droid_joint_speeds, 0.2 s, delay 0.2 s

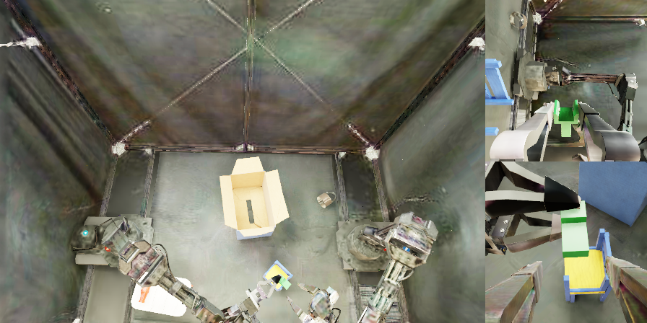R joints 61 3 19 -58 89 116, -190 -154 230, 58 64 -50, 74 -67 1, 44. L joints -35 35 -3 102 71 -35, -147 -105 211, 55 -84 0, 0 0 100, 27. Camera -234 23 1239, 44 -1 -90, 2 -100 1

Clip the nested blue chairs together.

[-0.07, 0.01, 0.03, -0.03, -0.07, 0.01, 0.16, 0.00, 0.00, 0.00, 0.00, 0.00, 0.00, 1.00]
